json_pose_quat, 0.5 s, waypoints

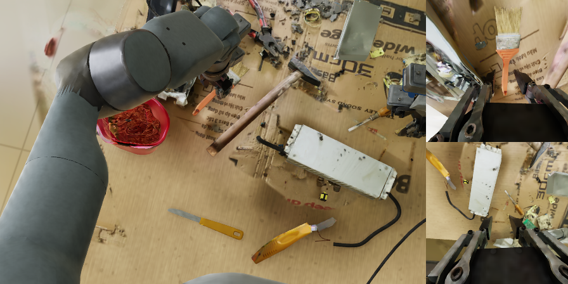R 504 -249 165, -1 8 -100, 100 9 -1, 39. L 540 153 16, 0 0 -100, -50 -87 0, 41. Camera 104 49 1192, 26 6 -96, 23 -97 0
{"right": {"position": [0.504, -0.249, 0.165], "rotation": [0.033, -0.675, -0.737, -0.025], "gripper": 0.039}, "left": {"position": [0.540, 0.153, 0.016], "rotation": [0.001, 0.966, -0.258, 0.000], "gripper": 0.041}}

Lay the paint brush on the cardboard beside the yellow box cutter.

{"right": {"gripper": 0.040}, "left": {"position": [0.541, 0.153, 0.015], "rotation": [0.000, 0.966, -0.258, 0.000], "gripper": 0.000}}
